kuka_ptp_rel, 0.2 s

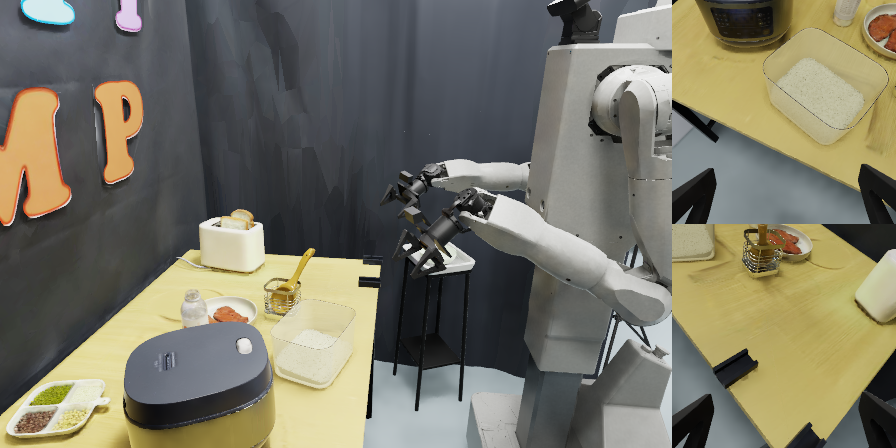R joints 17 -40 -3 112 -11 -19 35, 519 -291 240, 70 54 -47, 69 -69 24, 89. L joints -11 4 -7 -128 41 54 -59, 489 246 275, 70 32 -63, 42 -91 1, 89. Torso joints -219. Base. Head 0 36. Camera 546 1206 725, 11 -93 -34, -99 -11 0

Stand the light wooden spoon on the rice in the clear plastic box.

R: PTP_REL {A1 -0.43, A2 -0.23, A3 0.87, A4 -1.65, A5 0.38, A6 1.63, A7 0.69}
L: PTP_REL {A1 0.08, A2 0.00, A3 0.08, A4 0.36, A5 0.10, A6 0.00, A7 0.00}
SET_torso({t1 6.7})
